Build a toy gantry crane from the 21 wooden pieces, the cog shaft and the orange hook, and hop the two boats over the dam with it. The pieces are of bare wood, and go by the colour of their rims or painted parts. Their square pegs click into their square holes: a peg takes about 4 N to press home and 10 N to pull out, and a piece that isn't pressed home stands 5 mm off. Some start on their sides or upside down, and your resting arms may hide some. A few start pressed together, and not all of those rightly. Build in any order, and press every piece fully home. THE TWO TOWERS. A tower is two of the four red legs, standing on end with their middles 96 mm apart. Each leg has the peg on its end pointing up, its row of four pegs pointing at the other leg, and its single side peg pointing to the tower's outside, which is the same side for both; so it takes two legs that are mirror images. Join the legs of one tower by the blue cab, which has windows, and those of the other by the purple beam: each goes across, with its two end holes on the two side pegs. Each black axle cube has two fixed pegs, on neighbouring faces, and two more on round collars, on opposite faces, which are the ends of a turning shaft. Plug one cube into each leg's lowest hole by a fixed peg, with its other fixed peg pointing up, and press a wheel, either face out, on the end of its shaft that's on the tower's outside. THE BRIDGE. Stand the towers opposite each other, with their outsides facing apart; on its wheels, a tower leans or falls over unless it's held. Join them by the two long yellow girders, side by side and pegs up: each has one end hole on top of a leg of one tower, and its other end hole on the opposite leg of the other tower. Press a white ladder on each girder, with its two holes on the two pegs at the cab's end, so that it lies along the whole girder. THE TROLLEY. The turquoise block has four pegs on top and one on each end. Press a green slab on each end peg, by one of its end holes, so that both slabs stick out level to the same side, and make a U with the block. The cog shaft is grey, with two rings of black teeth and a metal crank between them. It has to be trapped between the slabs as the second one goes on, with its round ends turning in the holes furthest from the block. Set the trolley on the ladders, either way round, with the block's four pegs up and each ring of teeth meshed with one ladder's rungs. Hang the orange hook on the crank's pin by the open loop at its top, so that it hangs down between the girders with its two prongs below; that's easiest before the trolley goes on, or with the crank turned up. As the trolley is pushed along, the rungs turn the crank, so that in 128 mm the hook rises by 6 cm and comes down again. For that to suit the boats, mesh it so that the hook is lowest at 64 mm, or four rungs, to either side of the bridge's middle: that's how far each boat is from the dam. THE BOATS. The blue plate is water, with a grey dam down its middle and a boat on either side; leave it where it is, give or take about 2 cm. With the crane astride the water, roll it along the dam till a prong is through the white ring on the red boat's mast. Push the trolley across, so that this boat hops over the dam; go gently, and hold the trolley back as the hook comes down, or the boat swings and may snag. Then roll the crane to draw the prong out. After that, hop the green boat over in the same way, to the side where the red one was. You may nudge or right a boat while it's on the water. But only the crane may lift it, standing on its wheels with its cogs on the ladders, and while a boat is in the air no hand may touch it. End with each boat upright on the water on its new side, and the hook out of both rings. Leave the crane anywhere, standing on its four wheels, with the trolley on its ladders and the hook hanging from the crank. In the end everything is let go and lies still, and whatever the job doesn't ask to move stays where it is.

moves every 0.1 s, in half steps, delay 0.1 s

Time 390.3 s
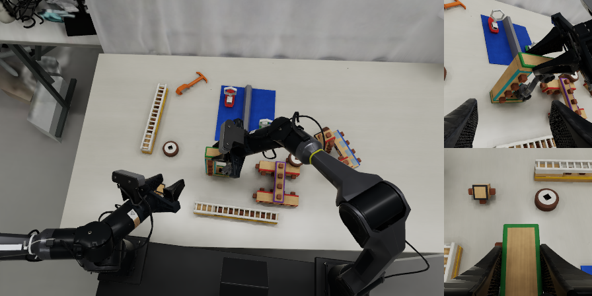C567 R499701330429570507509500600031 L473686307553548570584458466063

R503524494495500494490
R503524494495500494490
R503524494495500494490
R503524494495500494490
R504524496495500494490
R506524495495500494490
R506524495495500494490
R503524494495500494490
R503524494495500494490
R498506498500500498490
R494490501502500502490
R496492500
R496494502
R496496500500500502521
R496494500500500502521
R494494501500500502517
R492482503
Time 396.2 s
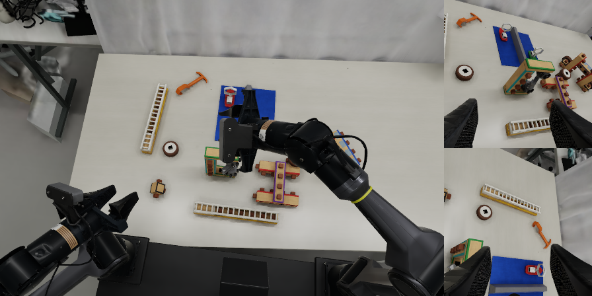C567 R504654326444568547498442582051 L451666293552547571584458466063

R510584499506494465500
R512590497509492459500
R510568499507494469500
R512570499508494467500
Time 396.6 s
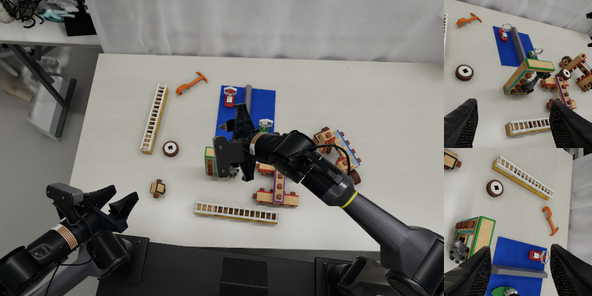C567 R505666324456576548483440578051 L451666293552547571584458466063

R514576496510492463500
R517584494515488456500
R519586492517484454500
R521578492517482454500
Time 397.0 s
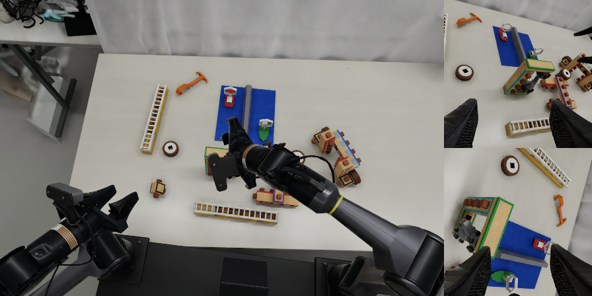C567 R507675322467580550469440574051 L451666293552547571584458466063

R519572494517482456500
R517566494519480458500
R517562492519478458500
R515558492522476459500
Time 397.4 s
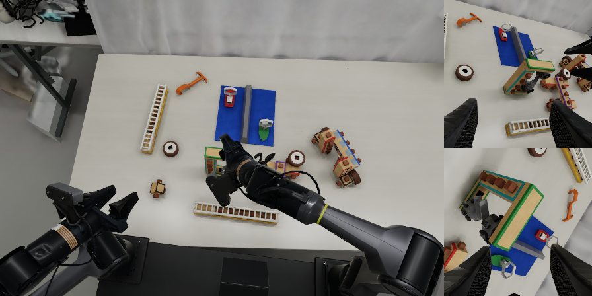C567 R510686320481581556445444562051 L451666293552547571584458466063

R513552492522476461500
R509548493522474461500
R507546491522474461500
R505542491524472463500
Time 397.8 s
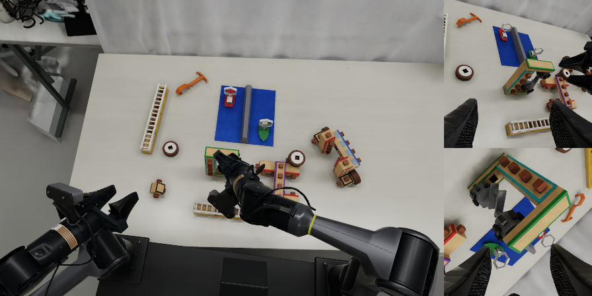C567 R512692317488577563426450546051 L451666293552547571584458466063

R507540491524472463500
R505536489524470465500
R501534488522468465500
R496532486522468467500
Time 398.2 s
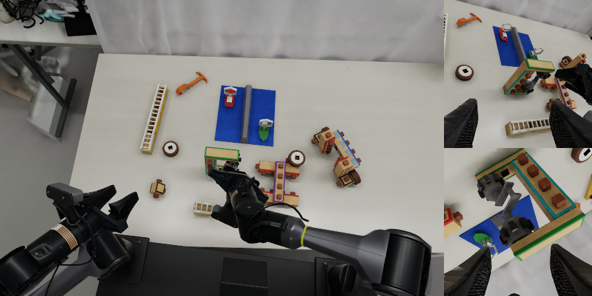C567 R512696315489570571412460527051 L451666293552547571584458466063

R492530485522466467500
R477526495524472465500
R466522504526478463500
R456518517526492461500
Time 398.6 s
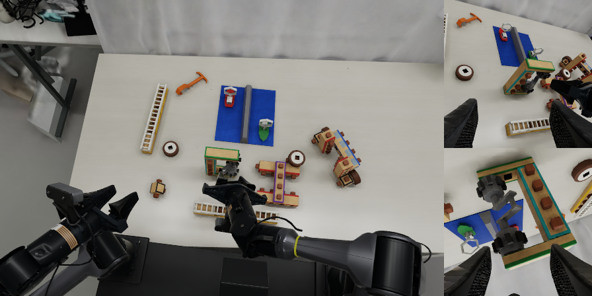C567 R508700313488564576404473507051 L451666293552547571584458466063

R453510526522502465500
R459506527521506469500
R476504521513506476500
R488510517510506479500
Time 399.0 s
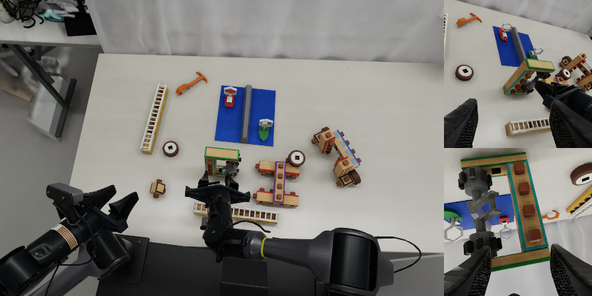C567 R500702315496557582401485505051 L451666293552547571584458466063

R492514517508506481500
R492516517508506481500
R494516517508506483500
R496514515506506483500
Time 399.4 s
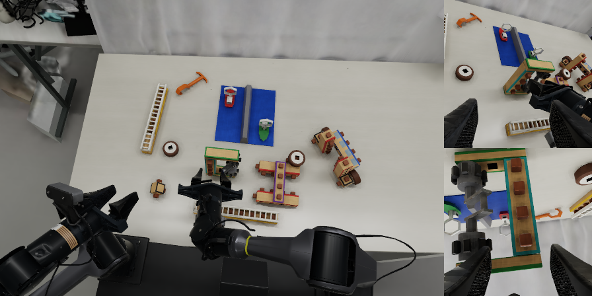C567 R497703318502555584401492507051 L451666293552547571584458466063

R497514512506504485500
R497512512506504485500
R497512512506504485500
R501510510505504487500
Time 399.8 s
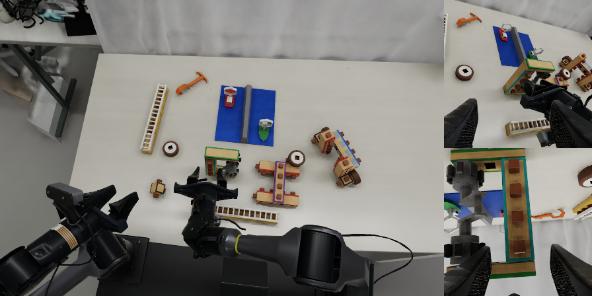C567 R494705320506553585401497509051 L451666293552547571584458466063

R507506507503502490500
R509504505503502492500
R508504503503502494500
R508504503503502494500
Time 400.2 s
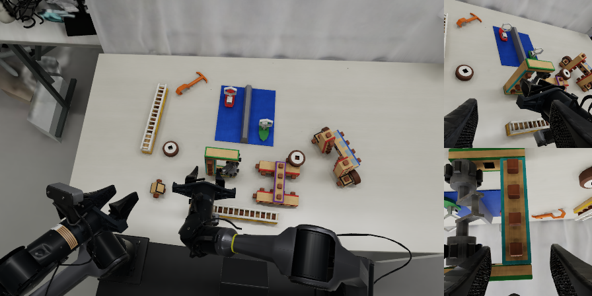C567 R494705320507552585400498510051 L451666293552547571584458466063

R509504505503502494500
R506504503503502494500
R502502502
hold
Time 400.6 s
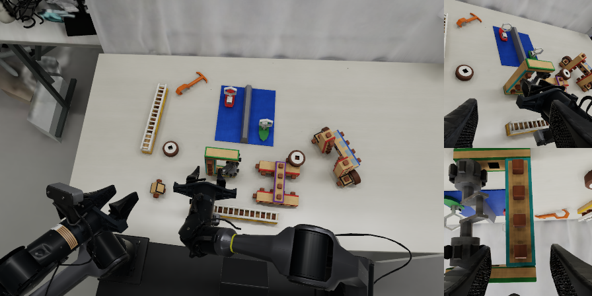C567 R495706320510551585401500511051 L451666293552547571584458466063

hold
hold
hold
hold
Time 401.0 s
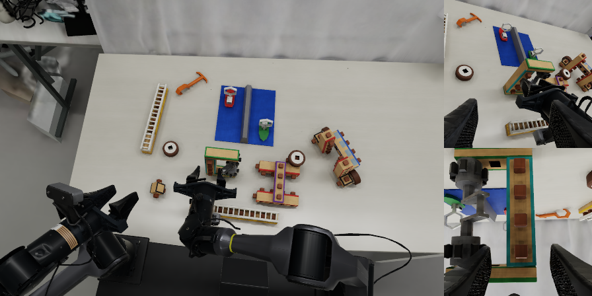C567 R495706320510551586401501511051 L451666293552547571584458466063

hold
R502508516
R503516530
R502520536
R501516530
R501514526
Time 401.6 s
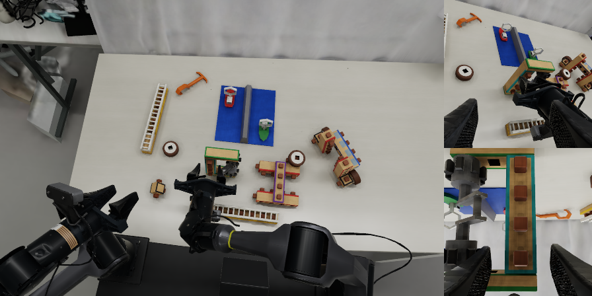C567 R496708324510550586401503511051 L451666293552547571584458466063

R499512522
R499512522
R501512522
R500510516
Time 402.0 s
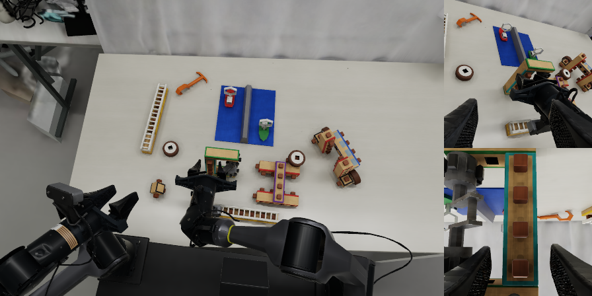C567 R496710327510550586401503510051 L451666293552547571584458466063

R500510516
R500510516
R500508514499500506500
R499506512
